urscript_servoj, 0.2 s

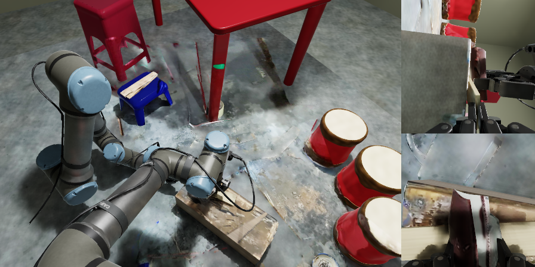R joints -51 -103 -106 -65 91 5, 490 -73 127, -2 -1 -100, 56 -83 0, 51. L joints -73 -117 -153 -64 -19 -302, 413 26 105, 57 -81 15, 2 20 98, 6. Camera 260 -400 1034, 29 51 -81, 87 -49 0
servoj([-0.8888, -1.7926, -1.8451, -1.1264, 1.5924, 0.0808]) # right
rq_move(107) # right
servoj([-1.2822, -2.0438, -2.6695, -1.1175, -0.3275, -5.2677]) # left
rq_move(237) # left

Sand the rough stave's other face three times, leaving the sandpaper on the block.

servoj([-0.9097, -1.7998, -1.8347, -1.1313, 1.5898, 0.0569]) # right
rq_move(222) # right
rq_move(254) # left
